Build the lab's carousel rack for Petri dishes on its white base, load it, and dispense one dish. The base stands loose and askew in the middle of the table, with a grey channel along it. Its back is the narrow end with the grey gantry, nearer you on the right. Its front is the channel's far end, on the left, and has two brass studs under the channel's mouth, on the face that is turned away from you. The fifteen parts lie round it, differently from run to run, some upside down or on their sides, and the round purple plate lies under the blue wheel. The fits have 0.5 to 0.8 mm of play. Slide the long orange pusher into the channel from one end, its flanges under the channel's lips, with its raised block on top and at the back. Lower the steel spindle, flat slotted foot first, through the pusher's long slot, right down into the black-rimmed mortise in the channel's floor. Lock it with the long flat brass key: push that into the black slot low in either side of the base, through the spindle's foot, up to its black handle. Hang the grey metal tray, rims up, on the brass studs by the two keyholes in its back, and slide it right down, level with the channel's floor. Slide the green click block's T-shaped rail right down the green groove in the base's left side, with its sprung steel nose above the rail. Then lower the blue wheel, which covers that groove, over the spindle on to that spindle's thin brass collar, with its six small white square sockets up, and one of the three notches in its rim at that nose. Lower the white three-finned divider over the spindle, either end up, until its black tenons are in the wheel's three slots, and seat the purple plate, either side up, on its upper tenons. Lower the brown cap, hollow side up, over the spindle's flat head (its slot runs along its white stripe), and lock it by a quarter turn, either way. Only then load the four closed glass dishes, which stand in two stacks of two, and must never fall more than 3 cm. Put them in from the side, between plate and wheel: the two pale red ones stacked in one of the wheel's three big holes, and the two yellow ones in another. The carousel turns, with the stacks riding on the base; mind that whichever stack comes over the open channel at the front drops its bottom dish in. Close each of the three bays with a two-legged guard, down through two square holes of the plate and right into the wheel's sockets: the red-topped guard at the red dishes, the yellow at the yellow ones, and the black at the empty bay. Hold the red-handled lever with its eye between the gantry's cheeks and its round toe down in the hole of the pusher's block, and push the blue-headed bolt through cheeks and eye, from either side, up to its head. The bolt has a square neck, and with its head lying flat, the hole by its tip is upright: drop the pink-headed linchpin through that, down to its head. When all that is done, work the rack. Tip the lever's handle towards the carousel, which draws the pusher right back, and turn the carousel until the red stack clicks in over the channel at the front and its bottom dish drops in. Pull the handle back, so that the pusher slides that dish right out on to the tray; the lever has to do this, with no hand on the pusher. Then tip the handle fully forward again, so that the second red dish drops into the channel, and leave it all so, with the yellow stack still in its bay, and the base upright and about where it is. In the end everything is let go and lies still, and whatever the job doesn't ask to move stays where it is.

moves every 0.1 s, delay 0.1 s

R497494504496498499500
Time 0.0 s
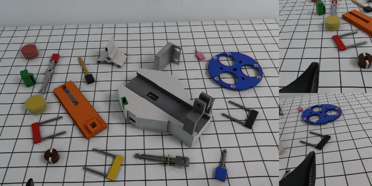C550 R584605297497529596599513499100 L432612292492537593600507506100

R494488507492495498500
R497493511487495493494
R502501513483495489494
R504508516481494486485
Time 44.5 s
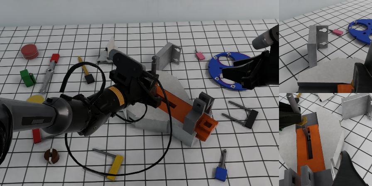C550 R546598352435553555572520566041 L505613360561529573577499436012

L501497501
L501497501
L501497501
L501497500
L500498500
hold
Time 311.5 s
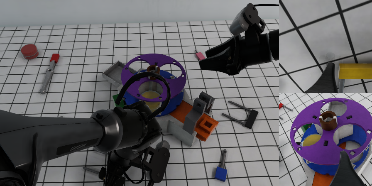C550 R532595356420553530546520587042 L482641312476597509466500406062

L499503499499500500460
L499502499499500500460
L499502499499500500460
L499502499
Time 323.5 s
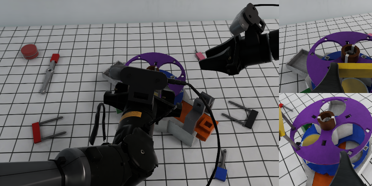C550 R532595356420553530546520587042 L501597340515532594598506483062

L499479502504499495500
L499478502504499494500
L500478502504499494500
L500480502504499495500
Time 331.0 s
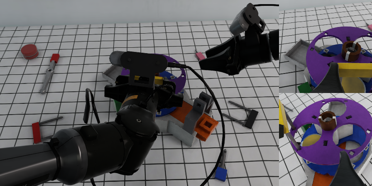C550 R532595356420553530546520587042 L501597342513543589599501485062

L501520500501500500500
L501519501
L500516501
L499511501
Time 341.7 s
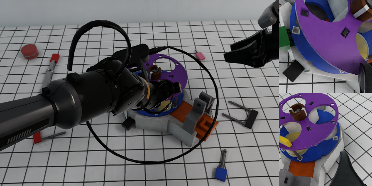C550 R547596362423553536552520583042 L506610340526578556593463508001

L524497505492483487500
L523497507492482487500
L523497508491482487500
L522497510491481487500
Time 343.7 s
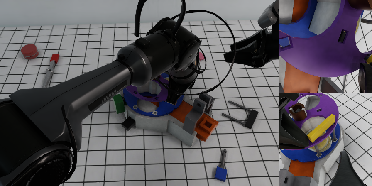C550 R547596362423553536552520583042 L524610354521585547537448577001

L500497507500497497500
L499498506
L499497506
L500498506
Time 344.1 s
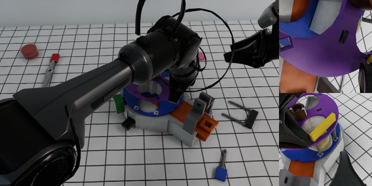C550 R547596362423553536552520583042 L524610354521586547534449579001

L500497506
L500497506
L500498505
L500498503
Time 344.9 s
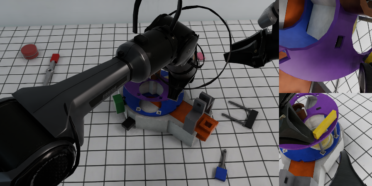C550 R547596362423553536552520583042 L524609356522585548533447578001

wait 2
L500500494
L499500490
L495491486
L493481482
L485473486502500502500
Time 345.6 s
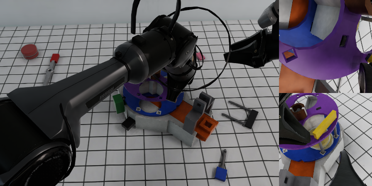C550 R547596362423553536552520583042 L523607354523584549533446578001

L475471491503501504500
L466480503506501507505
L461490514508502508505
L458497523509502509500
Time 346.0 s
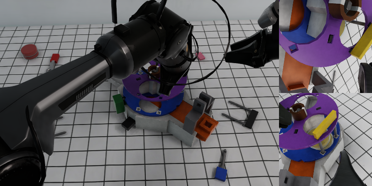C550 R547596362423553536552520583042 L515599353521582553536443574002

L470500518507502507500
L471499518507503507508
L469499519508503508508
L464499522510504509505
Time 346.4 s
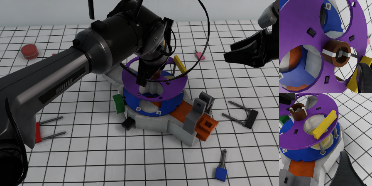C550 R547596362423553536552520583042 L505599360516579559542440568008

L471500517508503507500
L470500517508504507509
L467501518508504508508
L463501520509505510505
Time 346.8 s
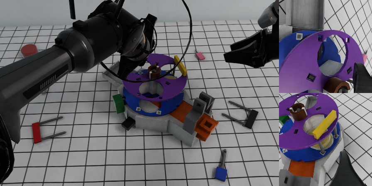C550 R547596362423553536552520583042 L496599366513575565548438562015

L471500515507503508500
L470500514507504509509
L467501515508505510509
L462502517509506511505
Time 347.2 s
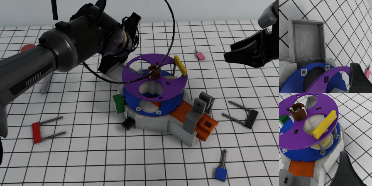C550 R547596362423553536552520583042 L485600372509570571557438554025

L470501513507504508500
L470502512506505509510
L468502513507505511510
L463504515508507513505
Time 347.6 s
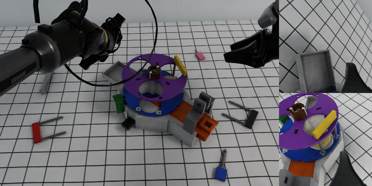C550 R547596362423553536552520583042 L474601378506565575566441546034

L471503510506505509500
L471504511506505510511
L468506512506506511511
L464507514507507513506
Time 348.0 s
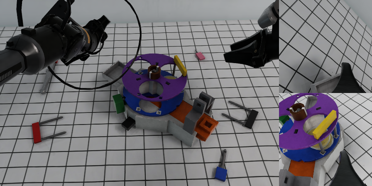C550 R547596362423553536552520583042 L465601382503561579573445539041

L460512516507508514511
L460516516507508514511
L462517516506508514507
L463518515506508513512
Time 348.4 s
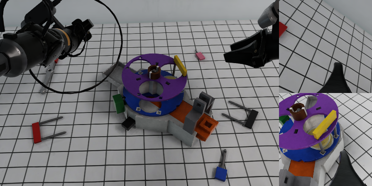C550 R547596362423553536552520583042 L449604388501553585585454528055

L464519515506509513511
L464520515506509513506
L476515509504507509500
L476516508504506509508
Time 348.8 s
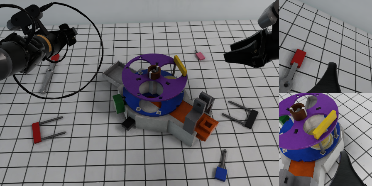C550 R547596362423553536552520583042 L437609393502548588592465518065

L472517509505506509508
L468521512505508511505
L475516508504505507500
L474515507504505507500
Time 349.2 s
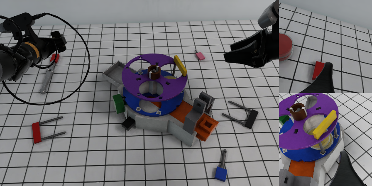C550 R547596362423553536552520583042 L427616396503545589596474510073

L473515508506506508500
L469518510507507510500
L476514507505505508500
L475515505505505507500
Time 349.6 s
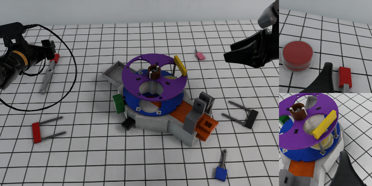C550 R547596362423553536552520583042 L417622398505540591598483503073

L473516505506506508500
L472518505507507509500
L476515503505505506500
L480514503504504505500
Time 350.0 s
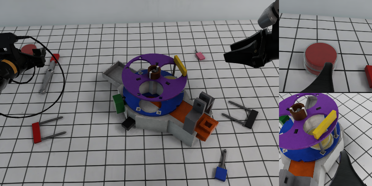C550 R547596362423553536552520583042 L408628399507536593600491496073

L484511504504504505500
L486511504504504504500
L489510503503504504500
L489509502503503503500
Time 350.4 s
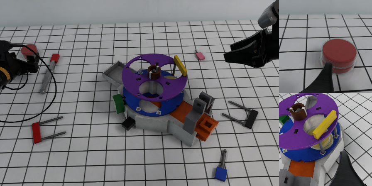C550 R547596362423553536552520583042 L403632400509533594600496492073

L493505501
L496503502
L498503504
L498504505501501501500
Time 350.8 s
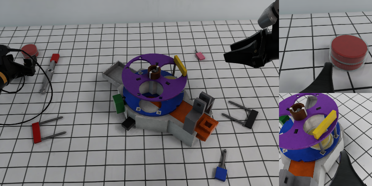C550 R547596362423553536552520583042 L401634401510531594600499490073

L497505505
L496506505501501501500
L497504504
L499502502
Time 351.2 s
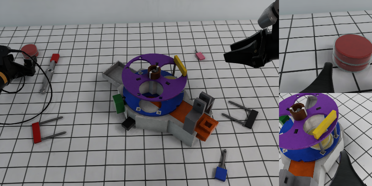C550 R547596362423553536552520583043 L400636403510531595599500489073

hold
hold
hold
L501501510
L502503518
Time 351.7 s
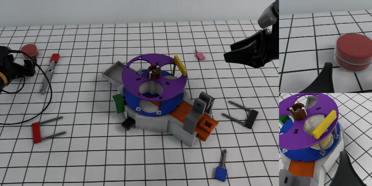C550 R547596362423553536552520583043 L399636404510530595599501489073

L502504517
L502507515
L505508514
L505507513
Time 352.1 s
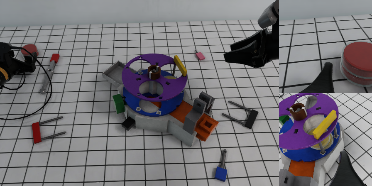C550 R547596362423553536552520583043 L398636409510529595599502489073

L505506511
L504506510
L504506509
L504505507
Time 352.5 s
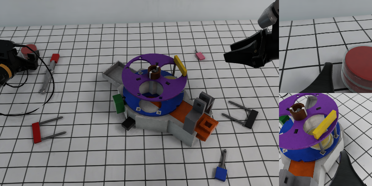C550 R547596362423553536552520583043 L399637412511529595599501488073

L504505507
L503505508
L503504506
L503504503
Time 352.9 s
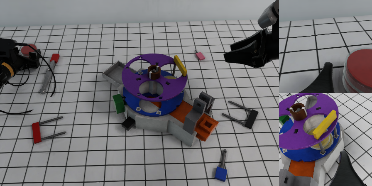C550 R547596362423553536552520583043 L399638415511529595599501488073

L503503501
L503502501
L502502501
L502502501
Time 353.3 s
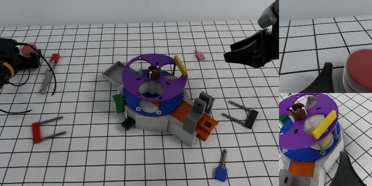C550 R547596362423553536552520583043 L399639415511529595599501489073

L502502500499499499460
L502501500500499499460
L501501500500500500460
L500501500500500500460
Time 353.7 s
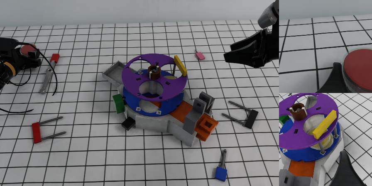C550 R547596362423553536552520583043 L400639415510530595599500489056

L500501499500500500460
L500501499500500500460
hold
hold
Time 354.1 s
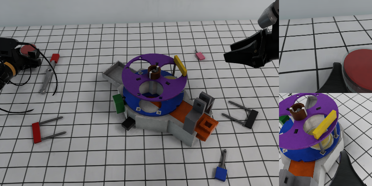C550 R547596362423553536552520583043 L400639415510530595599501489056

hold
hold
L501490499
L502480498
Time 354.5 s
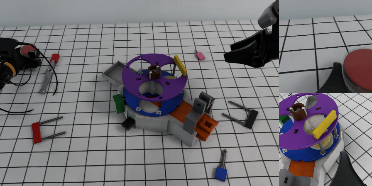C550 R547596362423553536552520583043 L400639415510530595599501489056

L514470492500502499490
L526460487501504499490
L534456483503506499490
L538458482504506498490
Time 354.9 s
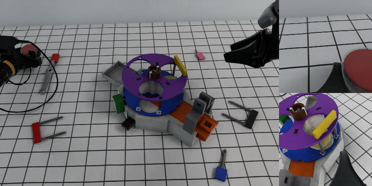C550 R547596362423553536552520583043 L406633410512534593599498488056

L531465486505506499490
L529469484505505499490
L530470481505505499490
L527472482505504499490
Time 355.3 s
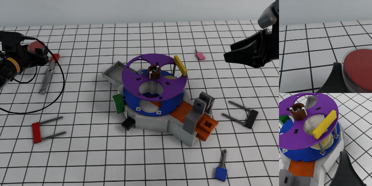C550 R547596362423553536552520583043 L415627404517533593598496483056

L528471481506504499490
L529470478506504499490
L526473480505503499490
L526473478505503499490
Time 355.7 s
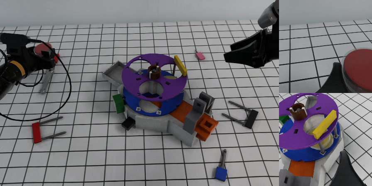C550 R547596362423553536552520583043 L424623396520532593598496480056

L527474475506503499490
L524476478506503499490
L524476476506503499490
L525476473506503499490
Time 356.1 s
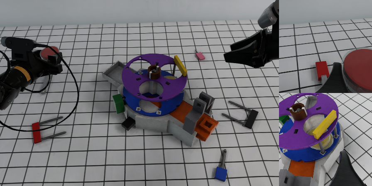C550 R547596362423553536552520583043 L432620388523531592597495478056

L522478476506502500490
L522479474506502500490
L522480472506502500490
L520481475506502500490
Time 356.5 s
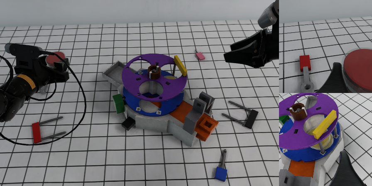C550 R547596362423553536552520583043 L439617378524530592597495476056

L521482473506502500490
L522482471505501500490
L519483474505501500490
L520484473505501500490
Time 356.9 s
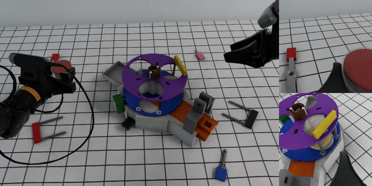C550 R547596362423553536552520583043 L446616367525530592597496475056

L522485471506502500490
L520487475506502500490
L522488475505502500490
L524488473505502499490
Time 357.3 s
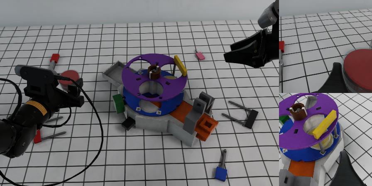C550 R547596362423553536552520583043 L453615358526530592596497474056

L522488476505502499490
L525489477505502499490
L528490477505502499490
L526490480505502499490
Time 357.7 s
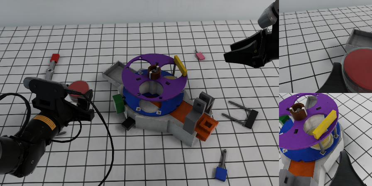C550 R547596362423553536552520583043 L461615348528530591596497471056

L528492481505503499490
L531493482505503499490
L529492485504503499490
L531494485504502499490
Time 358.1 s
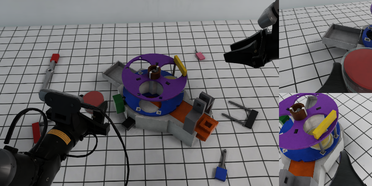C550 R547596362423553536552520583043 L471617341532530590595497468056

L533496485503502499490
L530496487504502500490
L530499486503502500490
L532501485502502501490
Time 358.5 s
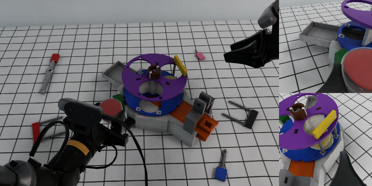C550 R547596362423553536552520583043 L480617337534529589594498465056

L530501487
L528500490502501500490
L525497495503501499490
L523495497504501499490
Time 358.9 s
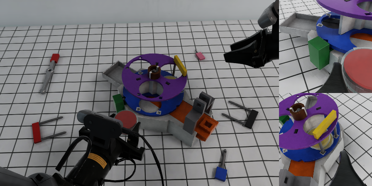C550 R547596362423553536552520583043 L490621331535533588593499463056

L520494498504501499490
L518493499504501499490
L514492502504501499490
L512492504504501499490
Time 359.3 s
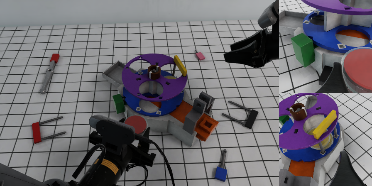C550 R547596362423553536552520583043 L494622329536533587593500462056

L512493506504501498490
L513493507503501498490
L514493508503501498490
L514493508503501499490
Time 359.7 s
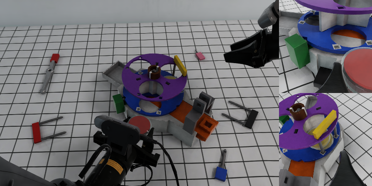C550 R547596362423553536552520583043 L496622330536533587592501462056

L511495506
L508495504
L506494503
L506494503502501498490
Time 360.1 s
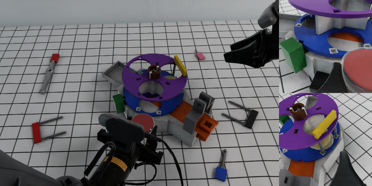C550 R547596362423553536552520583043 L498623330536533587592501462056

L506493503502501498490
L506493503503501498490
L505494503
L504495502
L503496501
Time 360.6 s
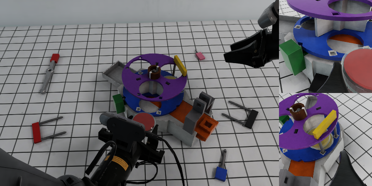C550 R547596362423553536552520583043 L498622331536532588592501462056

L502497501
L501498500
hold
hold
